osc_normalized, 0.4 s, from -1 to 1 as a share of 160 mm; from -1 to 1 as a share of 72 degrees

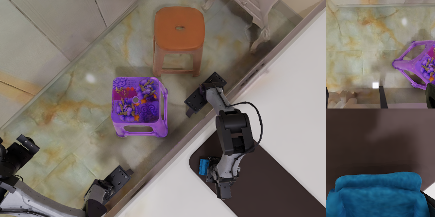R -278 -87 588, 2 -1 -100, -61 80 -2, 70. L 272 353 995, 48 -1 -88, 1 -100 2, 98. Camera -46 16 1747, 12 -12 -99, -70 -71 0

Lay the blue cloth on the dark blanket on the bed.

[-0.170, -0.273, -0.058, -0.002, 0.003, 0.113, -0.33, 0.000, 0.000, 0.000, 0.000, 0.000, 0.000, -1.00]
